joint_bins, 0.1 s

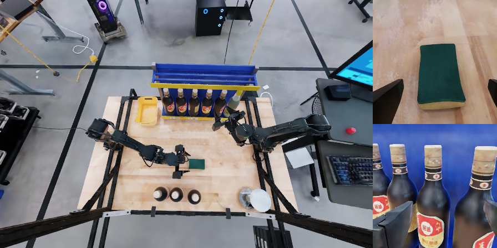R joints 5 66 28 33 68 5, 141 -169 244, 90 44 -5, 44 -90 3, 67. L joints -17 106 52 16 -13 -8, -112 -1 71, -2 -80 -60, -100 4 -2, 79. Camera -252 7 929, 41 1 -91, 2 -100 0

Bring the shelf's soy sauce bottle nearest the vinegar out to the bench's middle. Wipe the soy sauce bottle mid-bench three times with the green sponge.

129 129 127 131 128 128 219 127 127 127 128 127 128 254
